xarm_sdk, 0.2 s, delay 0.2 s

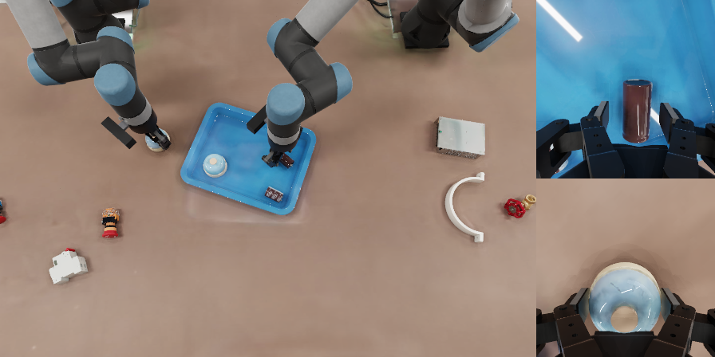R 374 -312 31, 0 0 -100, -67 -74 0, 62. L 440 47 45, 0 0 -100, -73 69 0, 48. Camera 797 14 949, -30 -1 -95, 2 100 -1
right.set_servo_cartesian([374.3, -312.2, 30.6, 180.0, -0.2, -41.9])
right.set_gripper_position(623)
left.set_servo_cartesian([440.3, 47.2, 45.2, -180.0, 0.1, -133.3])
left.set_gripper_position(477)

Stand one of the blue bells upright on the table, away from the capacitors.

right.set_servo_cartesian([374.5, -312.3, 20.3, 179.9, 0.1, -41.9])
right.set_gripper_position(850)
left.set_servo_cartesian([439.1, 48.6, 29.5, -180.0, 0.2, -133.4])
left.set_gripper_position(79)
